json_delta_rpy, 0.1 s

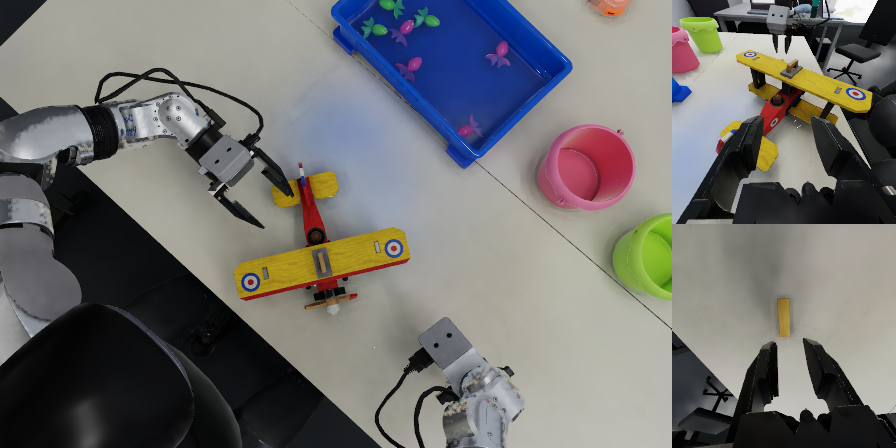R 230 -268 44, 0 0 -100, 98 -19 0, 31. L 234 76 96, -3 -94 -34, -100 2 1, 49. Camera 192 -68 905, 10 8 -99, 65 -76 0

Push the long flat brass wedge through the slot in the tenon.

{"right": {"position": {"x": -0.1, "y": -0.1, "z": -0.8}, "grip": 0.37}, "left": {"grip": 0.60}}
